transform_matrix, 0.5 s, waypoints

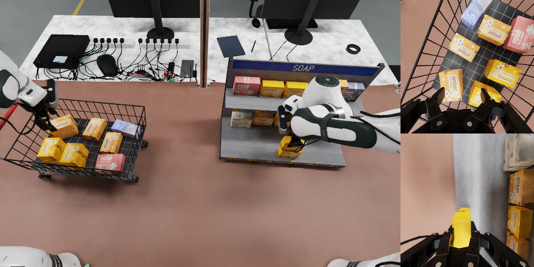R 501 -370 163, -1 0 -100, 100 -7 -1, 34. L 512 603 264, 4 -4 -100, -94 -34 -2, 82. Camera -6 10 1011, 54 1 -84, 2 -100 0
right matrix: 0.065 0.998 -0.010 0.501 0.998 -0.065 0.004 -0.370 0.004 -0.010 -1.000 0.163; gripper: 0.034
left matrix: 0.334 -0.942 0.035 0.512 -0.941 -0.335 -0.037 0.603 0.046 -0.021 -0.999 0.264; gripper: 0.082

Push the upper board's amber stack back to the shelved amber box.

right matrix: 0.070 0.998 -0.003 0.499 0.998 -0.070 0.000 -0.369 0.000 -0.003 -1.000 0.167; gripper: 0.000
left matrix: 0.419 -0.908 0.006 0.535 -0.908 -0.419 -0.002 0.643 0.005 -0.004 -1.000 0.253
